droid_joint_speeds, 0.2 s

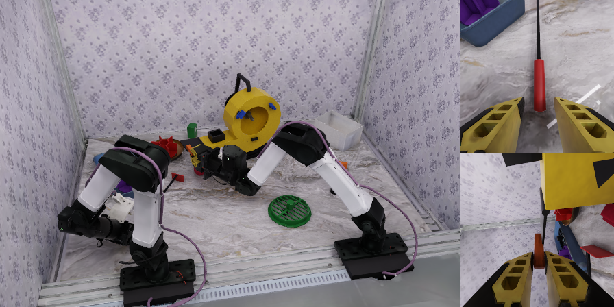R joints 53 137 75 65 15 95, 403 169 128, 78 63 3, -4 10 -99, 14. L joints 61 81 27 -41 42 98, 169 387 26, 55 -38 -74, -55 -83 1, 42. Camera -735 226 941, 80 -13 -58, -16 -99 0

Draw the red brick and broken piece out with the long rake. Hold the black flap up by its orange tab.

[0.00, 0.00, 0.00, 0.00, 0.00, 0.00, 1.00, -0.06, 0.00, -0.06, 0.16, -0.10, -0.18, 0.55]
